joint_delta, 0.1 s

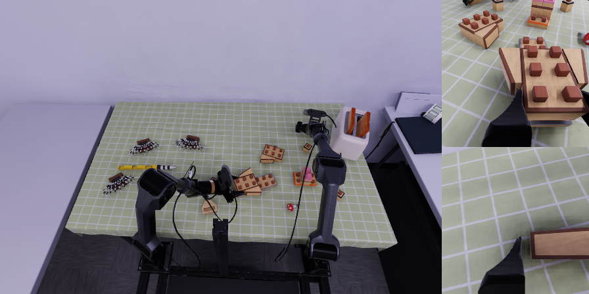R joints -7 141 -111 -10 25 16, 618 -391 18, 62 -16 -76, -25 -97 0, 85. L joints -33 109 -37 47 -46 -17, 272 -21 48, 29 -82 -48, -94 -33 0, 63. Camera -195 18 1016, 57 4 -82, 3 -100 -2

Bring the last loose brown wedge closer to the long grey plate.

R500500499507503495501 L494501514492498511459
